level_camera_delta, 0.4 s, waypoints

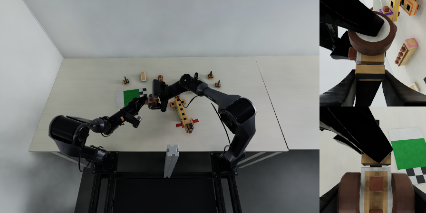R -36 759 449, -69 73 1, -1 -3 100, 71. L -86 748 446, 68 19 71, -28 96 1, 31. Camera 934, 0 88 48, 100 0 0

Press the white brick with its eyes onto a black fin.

R480484489497497506460 L514505487501509502469
